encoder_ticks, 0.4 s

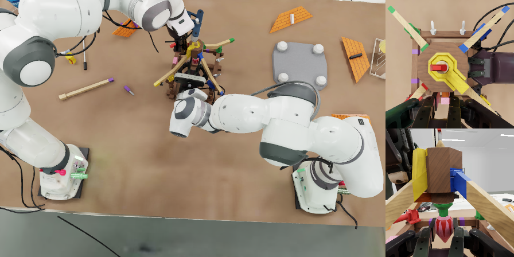R joints 92 45 -23 -106 -87 107 149, 444 3 170, 99 -14 0, -14 -99 0, 32. L joints -32 16 -13 -108 -5 130 55, 441 51 233, -3 -18 -98, -99 12 1, 21. Camera -262 -6 1205, 35 0 -94, 5 -100 2
3090,2559,1790,847,1056,3270,3745,32,1678,2224,1897,821,1990,3524,2679,21

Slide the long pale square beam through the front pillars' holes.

3084,2602,1796,869,1063,3271,3764,32,1684,2199,1897,836,1986,3482,2682,21
